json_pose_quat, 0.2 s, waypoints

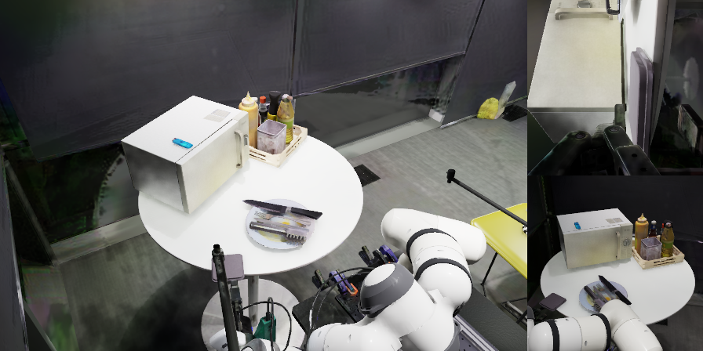R 287 448 6, 92 -38 0, 0 0 -100, 46. Camera -372 732 1031, 67 -39 -63, -50 -86 0
{"arm": {"position": [0.287, 0.448, 0.006], "rotation": [0.392, -0.395, 0.587, -0.588], "gripper": 0.046}}

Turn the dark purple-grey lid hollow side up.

{"arm": {"position": [0.278, 0.474, 0.008], "rotation": [0.389, -0.389, 0.594, -0.587]}}
